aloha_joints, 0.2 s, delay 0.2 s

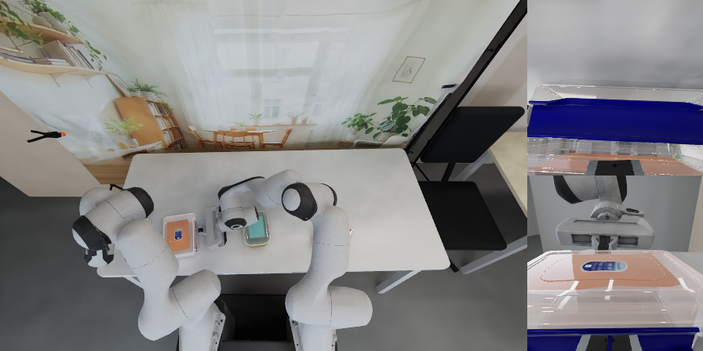R joints -3 56 49 -117 94 151 -122, 357 273 59, -16 93 -34, 99 17 -1, 3. L joints 36 40 21 -120 -48 85 35, 307 458 69, 14 -93 -34, 99 16 -5, 0. Camera -148 -40 1255, 57 2 -82, 2 -100 -1
[0.622, 0.695, 0.366, -2.090, -0.835, 1.482, 0.607, 0.00, -0.054, 0.983, 0.851, -2.038, 1.641, 2.636, -2.132, 0.04]

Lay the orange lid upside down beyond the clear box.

[0.646, 0.737, 0.344, -2.054, -0.872, 1.474, 0.649, 0.00, -0.067, 0.983, 0.863, -2.049, 1.649, 2.631, -2.153, 0.00]
